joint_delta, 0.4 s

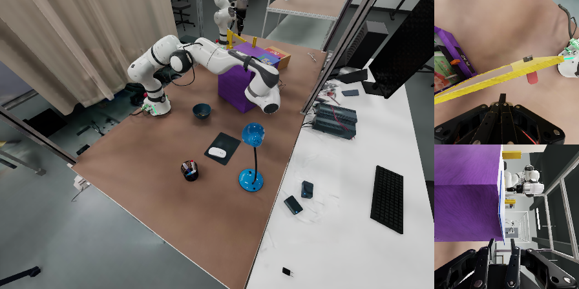R joints 9 57 -11 -57 92 72 155, 673 -184 350, -34 94 0, 0 0 100, 36. L joints -21 -37 -21 -145 -13 110 109, 263 272 334, 0 0 -100, -62 78 0, 0. Camera 856 -1144 861, -29 51 -81, 87 49 -1

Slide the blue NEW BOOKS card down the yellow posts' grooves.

R504494498490497502498501 L500502500504501497500499
